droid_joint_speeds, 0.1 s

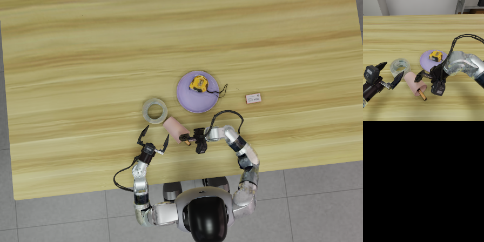R joints -51 -26 38 14 -30 -51 71, 259 22 111, -2 57 -82, 1 -82 -57, 83. L joints 11 29 11 -31 -26 23 -29, 292 149 173, 86 -50 -12, 50 86 3, 84. Camera 246 58 1412, 7 -1 -100, -10 -100 0

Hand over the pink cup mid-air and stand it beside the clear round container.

[-0.18, 0.15, 0.20, -0.02, -0.48, -0.25, -0.07, 0.00, 0.00, 0.00, 0.00, 0.00, 0.00, 0.00, 0.00, 0.00]
